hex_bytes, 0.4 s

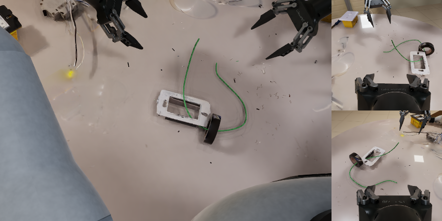R 333 765 560, -69 68 -24, -34 0 94, 79. L 70 754 553, 73 68 -7, -10 0 -100, 80. Camera 868, 14 89 44, 99 -15 0

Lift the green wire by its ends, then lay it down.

8057D679877082388B3698047FE80180980D7FA35A
